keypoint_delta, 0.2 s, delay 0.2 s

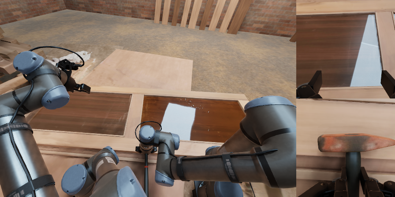R 6 827 292, 0 100 6, 100 0 0, 22. L -363 472 496, 4 87 49, 100 1 -9, 87. Camera 882, 2 72 69, 100 -2 0

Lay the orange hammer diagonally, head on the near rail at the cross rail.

R488499505521499498477499502
